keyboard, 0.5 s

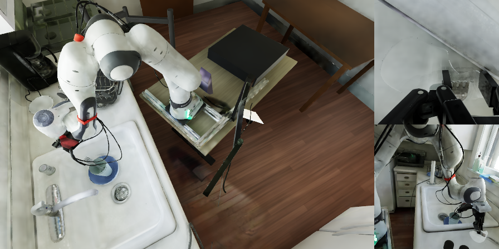R -650 890 397, -31 94 16, -45 0 -89, 37. Camera 904, 0 87 48, 100 0 0

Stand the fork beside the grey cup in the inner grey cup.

> d4 r1 w3 x37
